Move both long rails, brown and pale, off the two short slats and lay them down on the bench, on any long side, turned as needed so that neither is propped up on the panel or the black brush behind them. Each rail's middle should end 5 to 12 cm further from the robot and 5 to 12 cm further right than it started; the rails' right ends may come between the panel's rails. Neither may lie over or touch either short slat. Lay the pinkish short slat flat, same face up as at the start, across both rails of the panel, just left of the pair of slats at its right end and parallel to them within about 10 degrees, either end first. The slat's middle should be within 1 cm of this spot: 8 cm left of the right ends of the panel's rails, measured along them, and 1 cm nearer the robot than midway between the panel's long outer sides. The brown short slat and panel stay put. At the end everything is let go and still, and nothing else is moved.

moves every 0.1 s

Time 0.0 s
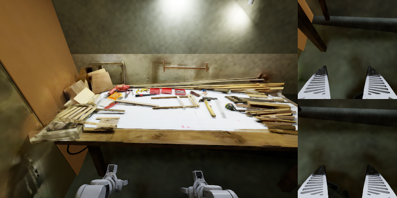C530 R566718342501588548600500498119e554609228 L451714352502586552600498500119e438610231 E500530

R499488500498497500500 L500488498502500500500 B500500498 E502500
R498476501496493500500 L499475496503500500500
R498459504495489500500 L499463492504500500500
R499449504494486500500 L498456490506500500500
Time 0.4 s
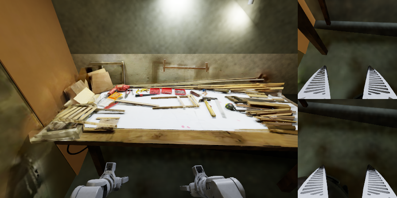C530 R565707341495591542600501510119e560610230 L451702352502582557600498499119e438609225 E500530

R500446505497484501500 L498452488506500500500
R502465505496491499500 L499473490
R503465503493492498500e597480545 L500472491503500500500
R504453502490488497500e608465566 L500460490505500500500
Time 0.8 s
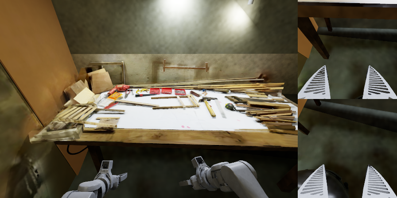C530 R560695343487591539597505523119e578609236 L450687349502578562600498499119e438606216 E500530

R508434503488483497500e620445583 L499451489507499500500
R513418503486480496500e620426596 L498451488506499500500
R522428500487484495500e604427583 L498472491503500500500
R530418502486483494500e594414589 L499471492503500500500
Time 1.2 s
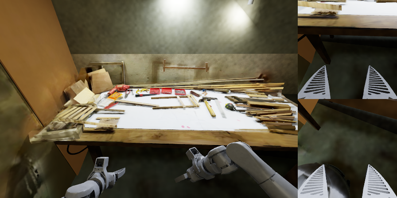C530 R553683343479593529592509539119e598600252 L449671346501573568600499500119e438603207 E500530

R537433502489489494500e575423570 L500480494
R538427512490489493500e560416572 L500471494504500500500
R532425524493487493500e542412572 L499460491505500500500
R523442531499492495488e525435550 L500471493504500499500
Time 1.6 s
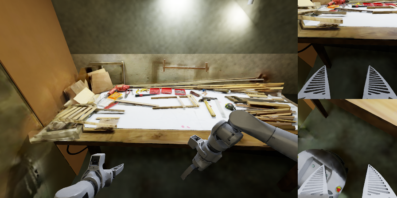C530 R558665341480597511584511553116e615577275 L449658345501569572600499500119e438601202 E500530

R512441536501491495488e512436548 L500471492503500499500
R502440539501488495495 L500459492505500500500
R495434547502486495492 L500450491507500500500
R494432552503485494492e482417554 L500451489506500500500
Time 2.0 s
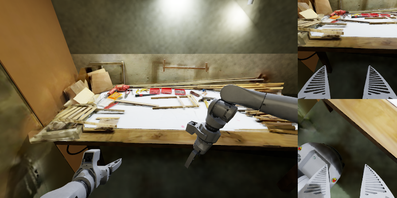C530 R559650348485599503575509565099e616554292 L449641342501563578600499500119e438598196 E500530

R492431554503485493487e474417549 L499450489506500500500
R489429556504484493492e466423543 L500449490506500499500
R486432553504484494487 L500450490506500499500
R486442542501485495492 L500451490507500500500
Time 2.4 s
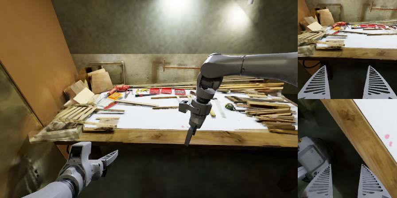C530 R556627365493600500560504580081e605528307 L448620339501555583600499500119e437594191 E500530

R489455531500488495491 L501467495507500500500
R491471521501493497500e478464508 L500478494502500500500e422468500
R492476518501494498500e480468505 L500475493501500500500e390451512
R494482513501495499500 L500478493e403457514
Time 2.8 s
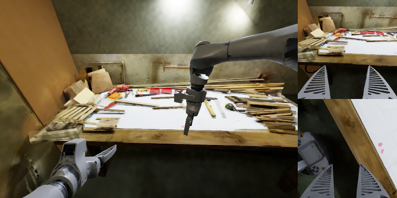C530 R554617371497600498552503586074e596516311 L448611338500550587600498501119e426586187 E500530

R496488510502497499500 L501485492e427464514
R500497503 L501492493e454476512
R501499502 L502497497e480490508
R502499502 L502499500
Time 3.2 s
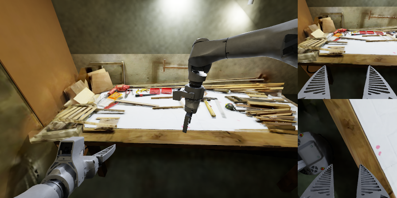C530 R553616373498600499550502586074e594514312 L448609336500551586600499500119e410578189 E500530

R502499502
hold
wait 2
B505500502
B510500504
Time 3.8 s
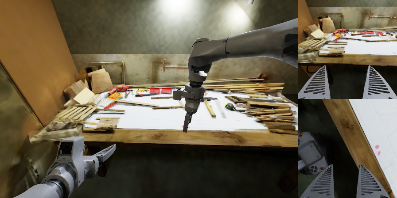C530 R553615373498600500550501586074e594514312 L448609337501551586600499500119e410578190 E500530

B515500506
B519500507
B521501507
B522501508
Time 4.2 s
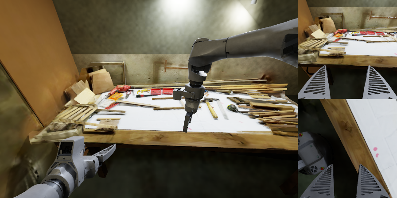C530 R551616375498600500551501586074e591514313 L445609339501551586600499500119e407578192 E500530

B522501508
B522501508
B522501508
B522501507
